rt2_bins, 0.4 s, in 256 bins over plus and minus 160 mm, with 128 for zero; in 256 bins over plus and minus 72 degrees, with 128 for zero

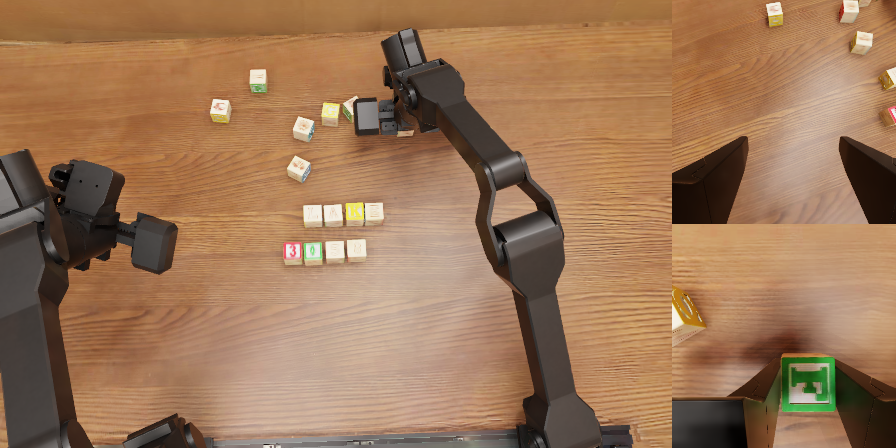R 549 -98 20, 37 1 -93, 4 -100 0, 25. L 308 305 204, 54 -19 -82, -33 -94 0, 59. Camera 18 39 904, 36 -1 -93, -4 -100 -1

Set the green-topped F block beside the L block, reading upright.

0 127 128 153 128 128 128 199 128 128 128 128 128 128 77
